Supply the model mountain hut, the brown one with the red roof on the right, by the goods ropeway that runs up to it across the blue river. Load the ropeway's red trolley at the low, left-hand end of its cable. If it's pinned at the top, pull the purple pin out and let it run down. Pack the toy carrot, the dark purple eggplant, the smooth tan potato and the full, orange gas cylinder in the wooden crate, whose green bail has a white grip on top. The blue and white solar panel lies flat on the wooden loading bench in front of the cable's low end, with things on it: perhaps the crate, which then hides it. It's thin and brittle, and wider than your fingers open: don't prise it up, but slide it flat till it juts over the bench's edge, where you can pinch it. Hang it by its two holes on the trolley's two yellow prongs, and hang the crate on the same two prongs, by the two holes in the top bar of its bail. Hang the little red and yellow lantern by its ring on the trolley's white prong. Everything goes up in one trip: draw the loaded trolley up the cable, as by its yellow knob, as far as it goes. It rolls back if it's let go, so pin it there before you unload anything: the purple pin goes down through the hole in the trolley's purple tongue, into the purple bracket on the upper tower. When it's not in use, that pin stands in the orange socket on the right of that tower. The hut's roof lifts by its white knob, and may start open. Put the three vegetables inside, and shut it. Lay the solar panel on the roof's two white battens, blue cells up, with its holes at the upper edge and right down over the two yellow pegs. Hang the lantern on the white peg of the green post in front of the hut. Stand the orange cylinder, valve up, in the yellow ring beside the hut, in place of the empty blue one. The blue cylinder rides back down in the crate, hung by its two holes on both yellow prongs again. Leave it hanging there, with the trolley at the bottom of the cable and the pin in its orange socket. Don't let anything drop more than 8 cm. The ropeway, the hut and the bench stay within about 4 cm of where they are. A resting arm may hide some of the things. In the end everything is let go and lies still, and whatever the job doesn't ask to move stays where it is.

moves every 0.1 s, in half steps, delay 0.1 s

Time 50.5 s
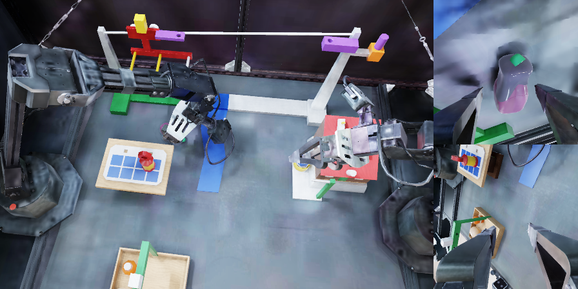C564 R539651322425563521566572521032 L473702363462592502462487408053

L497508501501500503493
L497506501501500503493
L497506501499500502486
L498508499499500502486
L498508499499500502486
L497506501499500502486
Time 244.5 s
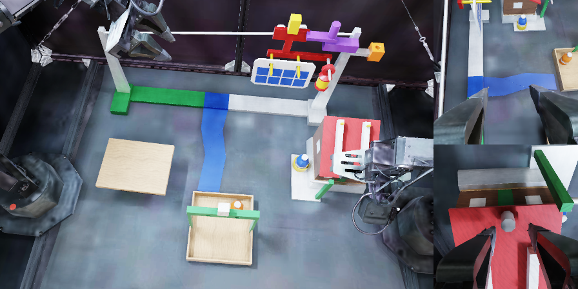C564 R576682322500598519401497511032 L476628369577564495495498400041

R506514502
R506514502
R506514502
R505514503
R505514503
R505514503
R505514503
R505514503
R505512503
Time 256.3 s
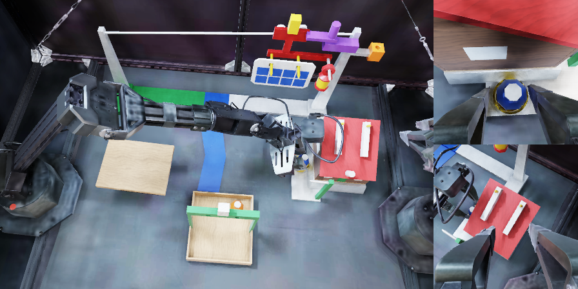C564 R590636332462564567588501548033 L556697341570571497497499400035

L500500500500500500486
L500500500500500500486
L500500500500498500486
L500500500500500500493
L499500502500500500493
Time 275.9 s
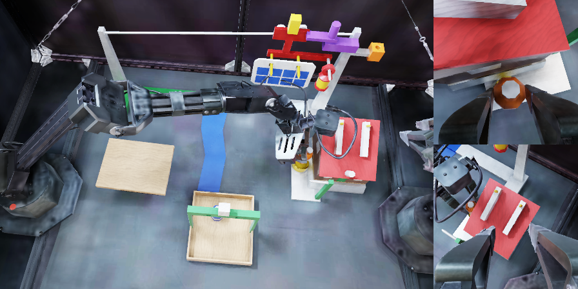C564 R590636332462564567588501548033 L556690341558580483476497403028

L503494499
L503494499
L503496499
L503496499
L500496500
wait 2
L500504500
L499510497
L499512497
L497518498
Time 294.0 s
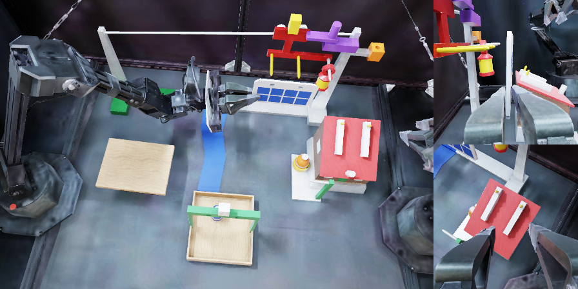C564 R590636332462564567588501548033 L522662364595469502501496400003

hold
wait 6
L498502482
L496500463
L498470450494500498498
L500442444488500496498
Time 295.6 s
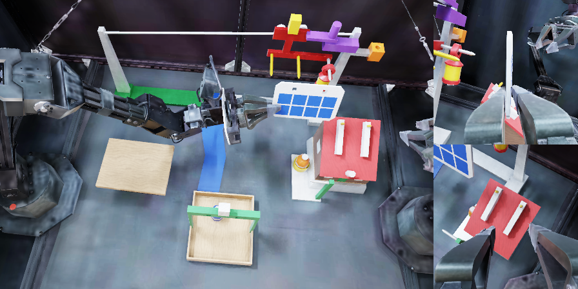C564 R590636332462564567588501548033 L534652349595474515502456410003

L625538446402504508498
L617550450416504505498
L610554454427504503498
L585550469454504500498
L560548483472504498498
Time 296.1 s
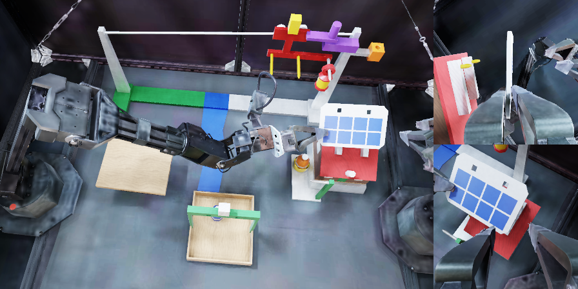C564 R590636332462564567588501548033 L558660336596491525503411455003

L536540501488502496498
L520534509
L513518509
L509506508
L506496509
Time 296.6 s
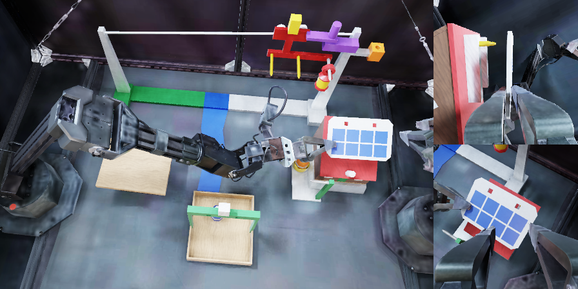C564 R590636332462564567588501548033 L563668335597493524503407464003

L506494509
L507496507
L507496507
L507496507
L505498506
L505498506
L504498508
L504496505
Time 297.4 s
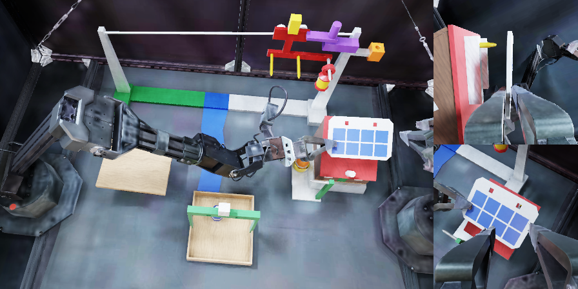C564 R590636332462564567588501548033 L563669335597493524502407463003

L504496505
L504496505
L504496505
L504496505
L504496505
L504496505
L503498507
L501500506
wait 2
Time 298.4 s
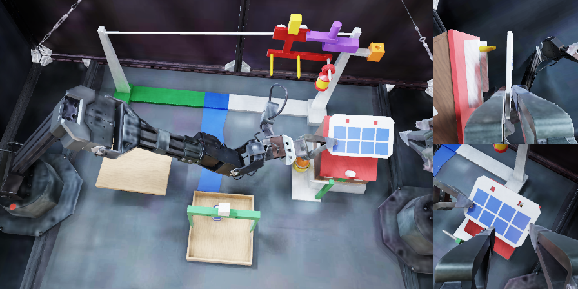C564 R590636332462564567588501548033 L564668336597492525502407463003

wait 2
L501500498498498506498
L499500494495498514498
L498500496495500514498
L497490493496502509498
L498486496
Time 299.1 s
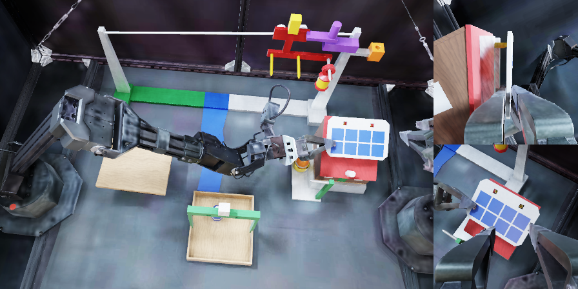C564 R590636332462564567588501548033 L564672337597500526509406466003

L497490501
L497488501
L496486499
L497486501
L497486501
L497486501
L497486501
L497486501
L497490501
L497490501
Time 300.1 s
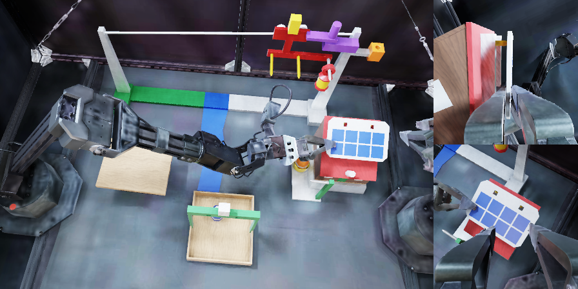C564 R590636332462564567588501548033 L564672337597501525510406466003

L497494501
L497496501
L497496501
L497496501
hold
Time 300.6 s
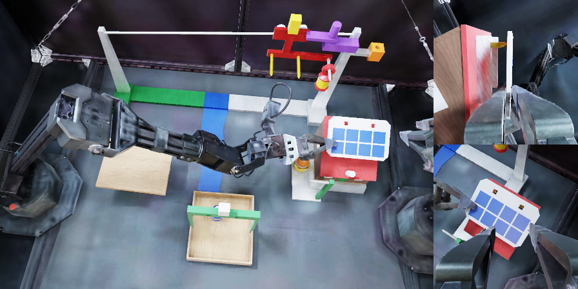C564 R590636332462564567588501548033 L564670337597501525509406466003

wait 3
L499508502
L499512504
L501510503
L498518506
L500524507
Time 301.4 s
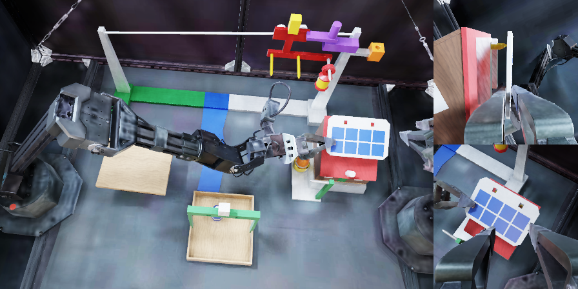C564 R590636332462564567588501548033 L564670337597500525509406466003

L501528506
L501534506
L501542506
L502542504
L502534501
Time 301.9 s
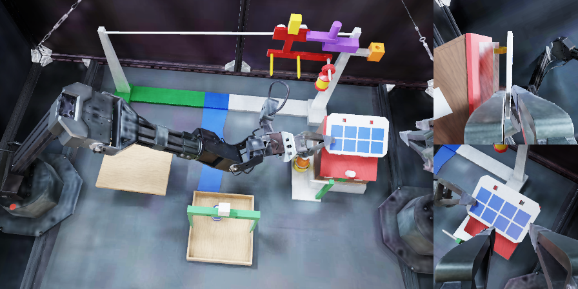C564 R590636332462564567588501548033 L563670339597499525508406466003

L501530498
L501532498
L502532501
L502532501
L502532501
L502532501
L501532498
L502530501
L500500500500500500498
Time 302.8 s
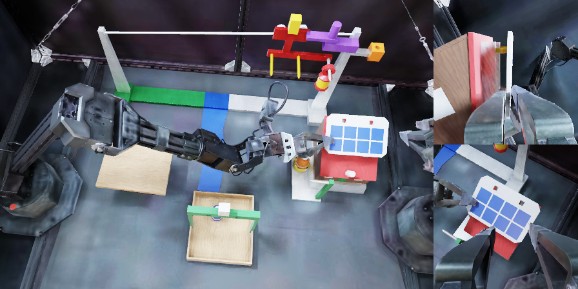C564 R590636332462564567588501548033 L563671339597498525507406465003

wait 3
L501496496
L501490488
L501484484
L500482478
L501488484
L501494491
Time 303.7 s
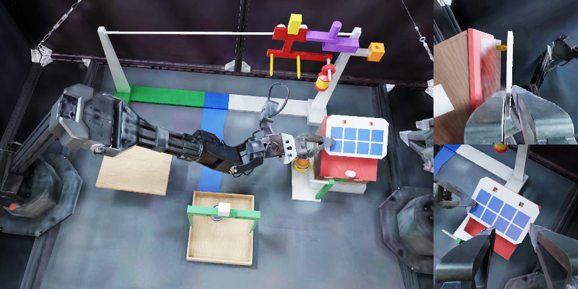C564 R590636332462564567588501548033 L563671338597499526508406466003

L500492493
L501490491
L501492491
L500492493
L500492493
L500494493
L500492493
L500494493
L500492493
L500492493
L500492493
L500492493
L500494493
L500492493
L500496493
L501496491
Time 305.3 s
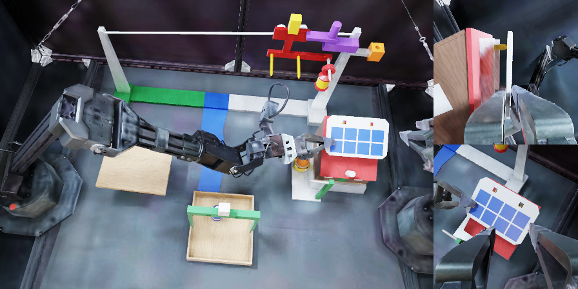C564 R590636332462564567588501548033 L563671338597499525508406466003

L500494493
L502496494
L501496496
L501496496
L501496496
L500496493
L500496493
L500496493
L501496496
L501500496499502502498
L501504496498502503498
L501508498
L501510503
L501510503
L500514507
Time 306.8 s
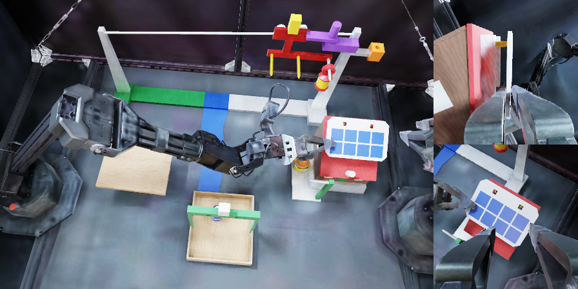C564 R590636332462564567588501548033 L564672337597500524508406466003

L500518510
L500520510
L500514510
L500512507
L502510504
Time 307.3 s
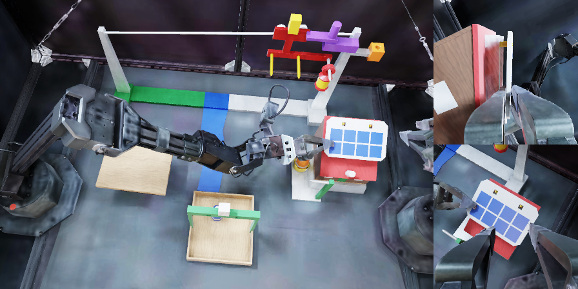C564 R590636332462564567588501548033 L564673337597500524508406466003

L502510504
L502510504
L501508503
L501508503
L501506503
L501506503
L502506501
L502504501
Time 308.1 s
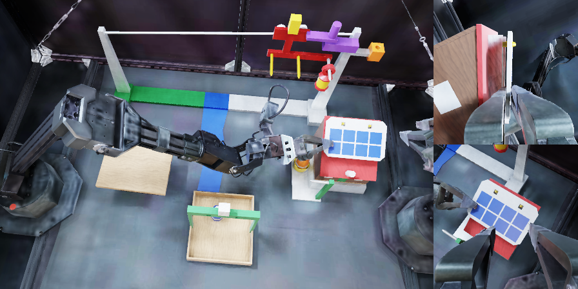C564 R590636332462564567588501548033 L563674338597500524509406467003

hold
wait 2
R497498505501506496500 L500500500500500500514
R494500513502514490500 L500500500500500500512
R484498523501524484500 L488500496500500500509
R476496527501530481500 L475500495
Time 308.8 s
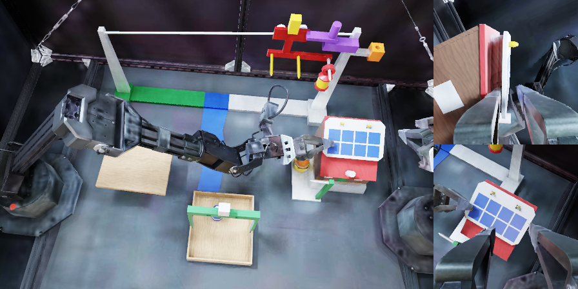C564 R590636333468564570590498543033 L563674338597500524509406467014

R463494543496540481506 L452500489
R452494555491546482506 L434488483
R439494574486550493507 L421480484502500501500
R428492584482546502500 L415472485503500502500
R416490597481542514507 L410456503514498515500
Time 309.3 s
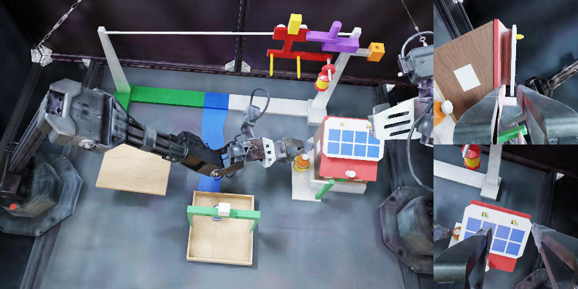C564 R581636345500571571598488513041 L552676337597503525511406466014

R407488606480536522506 L406444520524496529500
R420496598487526523506 L401436534534498543507
R437506588493518517500 L398436549539498549507
R462512559498508510500 L394440555543504554508
R483516539500502507500 L393444552543512557500
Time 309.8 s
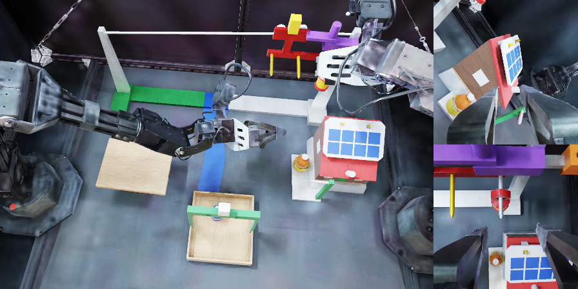C564 R566638364508578562600497491049 L534664341594519527531420449020

R494506520 L394448548542522558506
R500498507 L398448546540528555500
R503496499 L400450545539538549505
R502494497 L407440540534546543500
R502494497 L407436540525550534505
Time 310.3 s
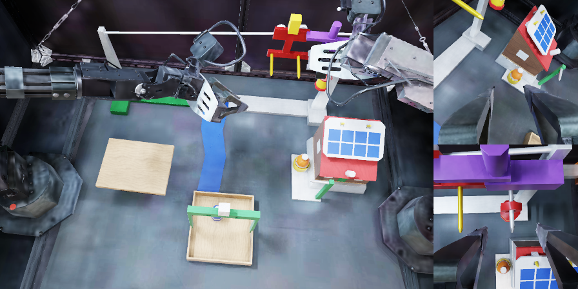C564 R564640369507578562600499490049 L510650353583551520542465416029

R504494498 L405432539526554530500
R502494497 L400428543525556520506
R504492498 L396424545524556514505
R504492498 L406430542520544506506
R504492498 L420436535514530500500
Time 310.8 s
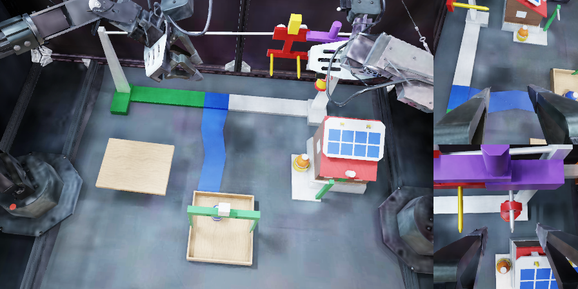C564 R564640369507578562600499490049 L491636363576565500509489401037

R504492498 L444452522509518497500
R504492498 L463464515506510495500
R504494498 L484478506501506496500
R504494498 L497486501
R504494498 L504490498
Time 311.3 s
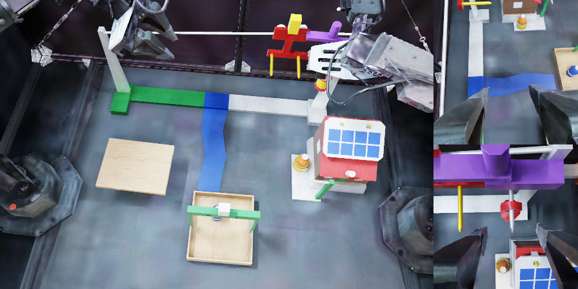C564 R564640369507579561600499490049 L478627369576565495495498400040

R504494498 L504492498
R504496498 L506494499
R504496498 L506494499
R501494498 L506494499
R504496498 L506494499
R504496498 L506494499
R501494498 L506494499
R501494498 L506494499
R504496498 L503496499
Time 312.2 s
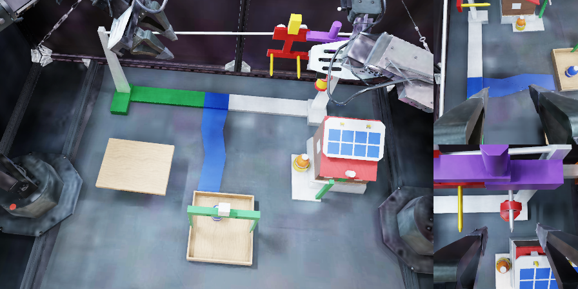C564 R564640369506579561600499490049 L478627369576565494494498400040

R504496498
R501496498
R501496498
R501494498
R501496498
R504496498
R504496498
R501496498
R501494498
R501496498
R504496498
R504496498
R501496498
R504510505
R506522509
R507534517501500503494
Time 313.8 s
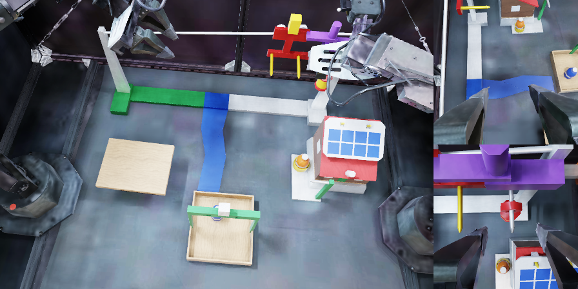C564 R564641370506579562600499491049 L478626369577564494494497400040

R507540522501500503494
R506544526
R503544527
R503540524
R501534520
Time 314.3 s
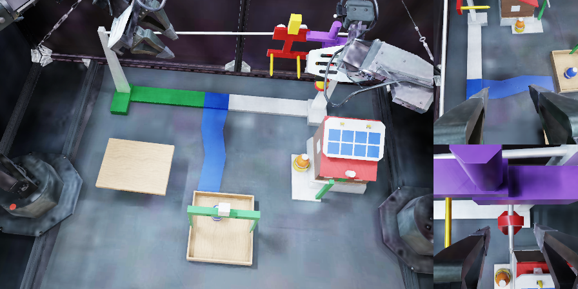C564 R565649374505578562600501491044 L478626369577564494494497400040

R504522512
R501512506
R501506503
hold
hold
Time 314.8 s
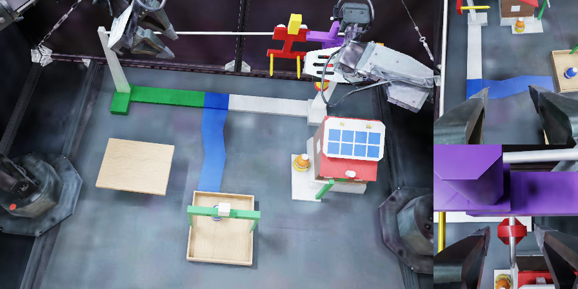C564 R565653377505579562600501491044 L478626369577564494494497400040

hold
hold
hold
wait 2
R500500500500502500494
R501500498500502500494
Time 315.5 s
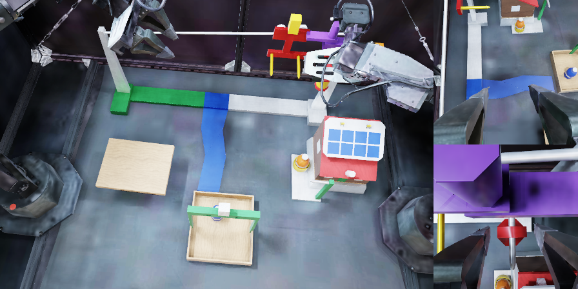C564 R565653377505579562600501491044 L478626369577564494494497400040

R501500498500500500488
R500498500500500500488
R500498500500500500488
R500498500500500500488
R498498499500498500488
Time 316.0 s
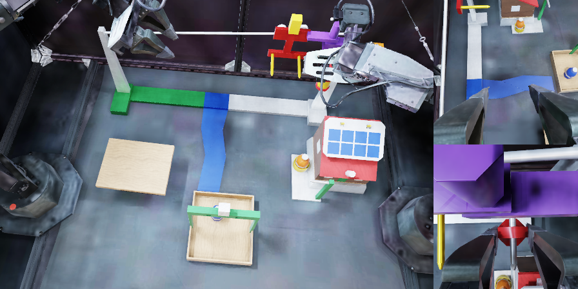C564 R565653377506579562600501490025 L478626369577564494494497400040

R498498499500500500488
R500498500500500500494
R498498499500500500494
R500498500500500500494
R498498499500500500504
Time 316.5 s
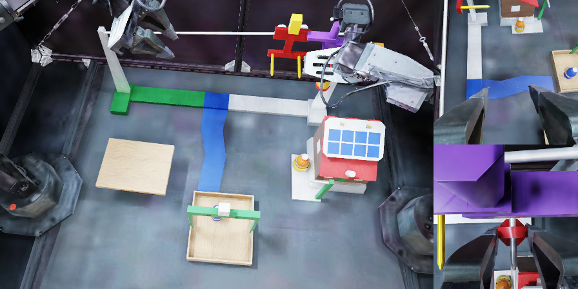C564 R565653377506579562600501490025 L478626369577564494494497400040

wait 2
R497496486
R498494474
R496494463
R495492455
R494494449
R494492445
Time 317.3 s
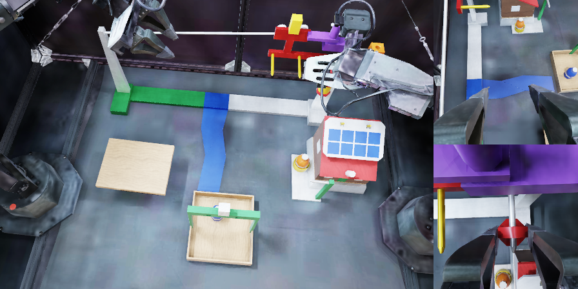C564 R565653373507578562599500489025 L478626369577564494494497400040

R491486425
R489482407500496500500
R474474404502470501500
R465470410500446500500
R464494426502430501500
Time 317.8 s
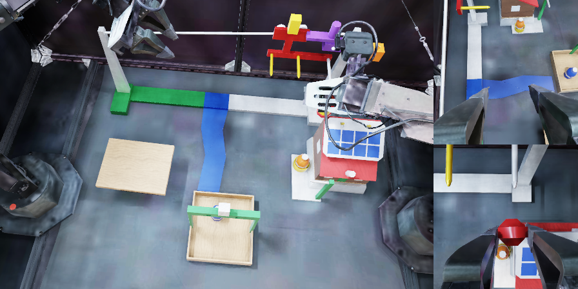C564 R562650356502579562600500498025 L478626369577564494494497400040

R462522435499426502500
R464542443499424502500
R465548444498424503500
R465550444499424504500
R465552444499424504500
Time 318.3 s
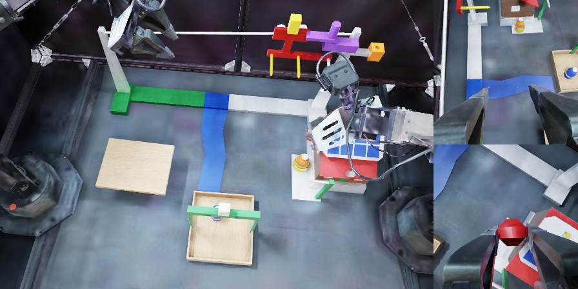C564 R554656345472579555588499547025 L478626369577564494494497400040

R468554448498426503500
R469554450497428505500
R468554451497434505500
R469554450495438507500
R469560447495446504500
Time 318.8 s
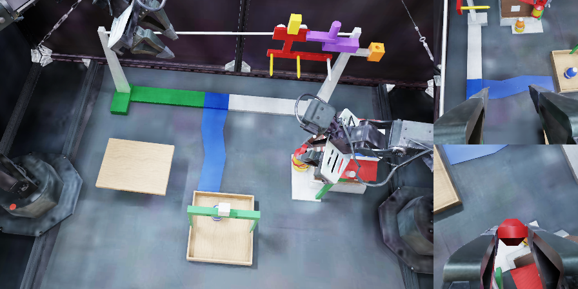C564 R544669332445579527541497591025 L478626369577564494494497400040

R470560448493452503500
R485550455493466503500
R501540464493480503500
R516524477495492504500
R525512485
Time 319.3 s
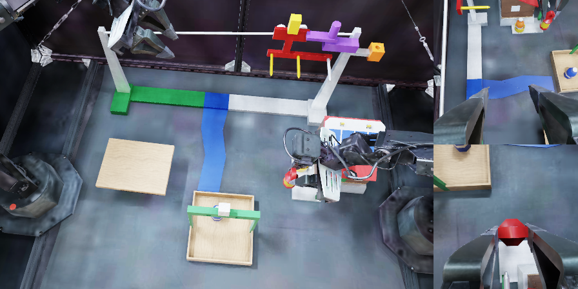C564 R541681322440579507511499599025 L478626369577564494494497400040

R517500493
R507494497
R499496497
R499496497
R499496497
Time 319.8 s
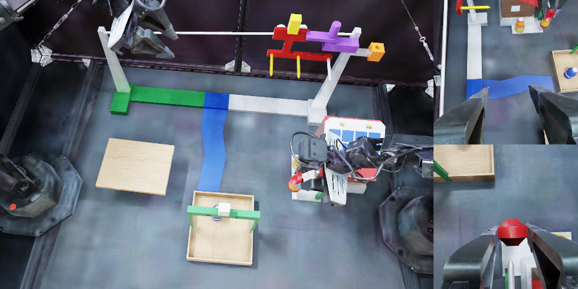C564 R544682321439579506511500599025 L478626369577564494494497400040

R499496497
R497496498
R497496498
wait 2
R504498498
R511500495
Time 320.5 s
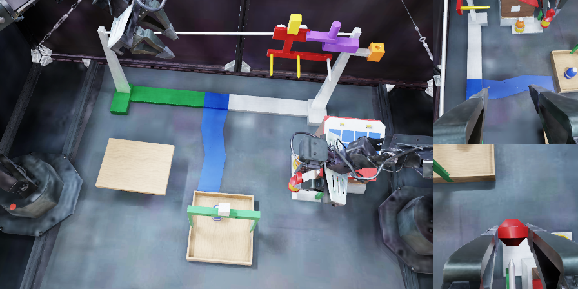C564 R544681321439579506511501599025 L478626369577564494494497400040

R509502497
R512502496
R514502497
R517502497
R517502497
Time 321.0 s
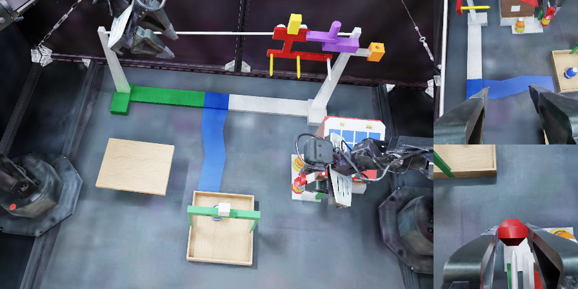C564 R546682320439579506511501599025 L478626369577564494494497400040

R512500496
R512502496
R514502497
R514502497
R516502499
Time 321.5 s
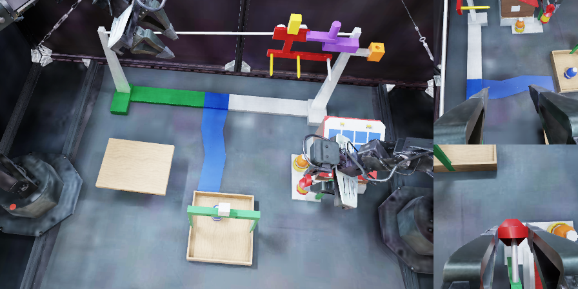C564 R549682320438578506511500599025 L478626369577564494494497400040

R517502497
R514502497
R514502497
R517504497
R514504497
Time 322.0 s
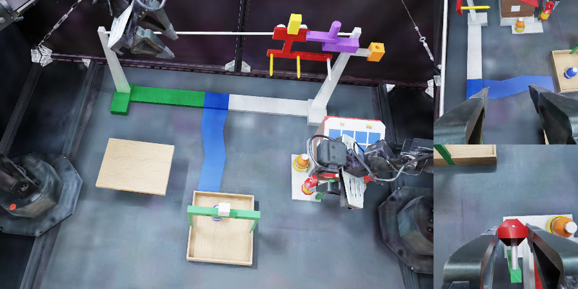C564 R552682320438578506511500599025 L478626369577564494494497400040

R516502499
R517504497
R511502498
R507504497
R501504498
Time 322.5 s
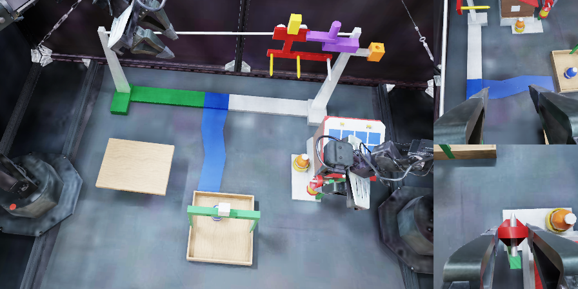C564 R555682319438578507511500599025 L478626369577564494494497400040

hold
R501504498
hold
R501504498
R501504498
R501504498
R501504498
R501504498
hold
R501502498499500497515
R501502498499500497515
R499500502501500498510
hold
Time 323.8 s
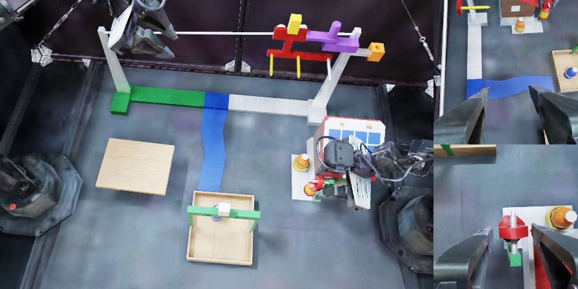C564 R556682319439579507511500599038 L478626369577564494494497400040

hold
R496498499
R507488497
R514472497
R527450497
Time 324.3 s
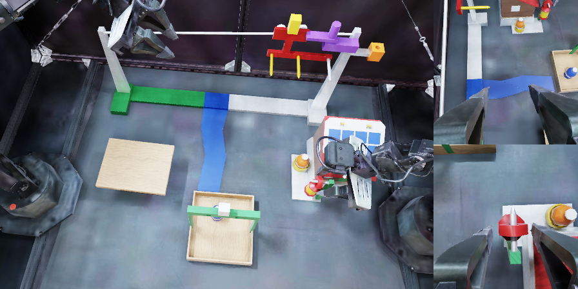C564 R557682319440580506510500599038 L478626369577564494494497400040

R534432499
R508428488494504498500
R477430477488504492500
R440442463482508480500
R419454456477514470500
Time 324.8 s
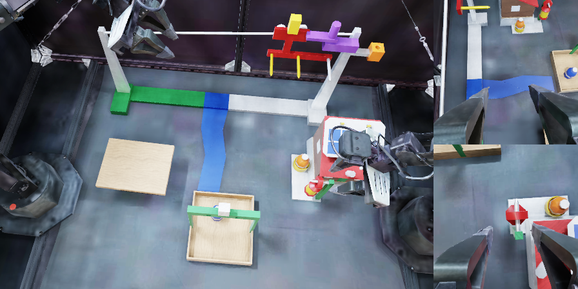C564 R559670316443582504515506599038 L478626369577564494494497400040

R408464453479528464500
R409464456486538461500
R409464459495550465500
R412464461504558469500
R412462461513568477505
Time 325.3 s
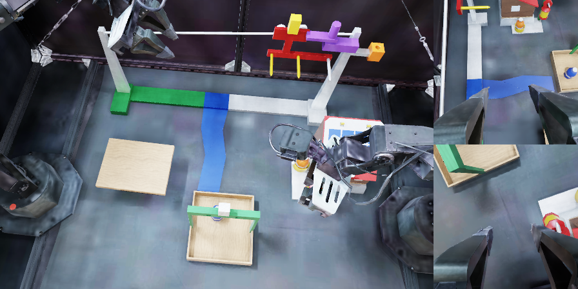C564 R541664308469595504548512587038 L478626369577564494494497400040

R412460461520574485505
R413460464525578495500
R413458464529582503500
R415456465531580514500
R415454465531578522500
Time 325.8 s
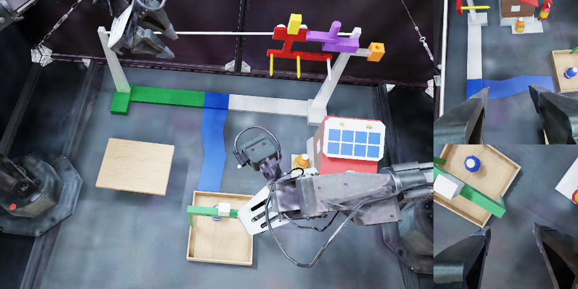C564 R524659300490595531591496542043 L478626369577564494494497400040

R417454465526570530500
R421454467520564534500
R436466480516548530500
R449478489512532525500
R471492504508516513500
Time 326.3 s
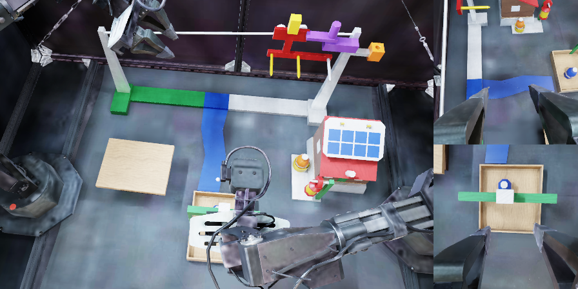C564 R509654292493587548599509496043 L478626369577564494494497400040

R486500513506506502500
R496494512
R498484513
R499476512
R499476512
